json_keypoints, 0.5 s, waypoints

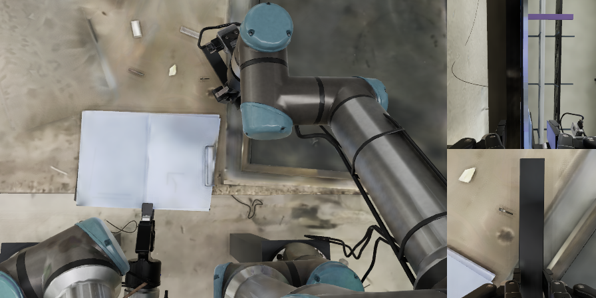R 409 -139 54, -3 -1 -100, 50 -87 0, 29. L 155 57 7, 100 -5 0, 0 0 100, 50. Camera 153 -12 863, 16 -12 -98, 0 -99 12
{"right": {"points": [411.7, -137.5, 174.1, 396.4, -118.0, 54.2, 420.7, -160.0, 54.1]}, "left": {"points": [35.6, 62.7, 7.2, 155.4, 57.0, 42.3, 155.4, 56.7, -27.7]}}

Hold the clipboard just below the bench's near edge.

{"right": {"points": [411.5, -137.3, 174.0, 403.2, -130.0, 54.1, 413.4, -147.6, 54.1]}, "left": {"points": [39.3, 62.3, 7.1, 159.1, 56.6, 42.2, 159.2, 56.3, -27.4]}}
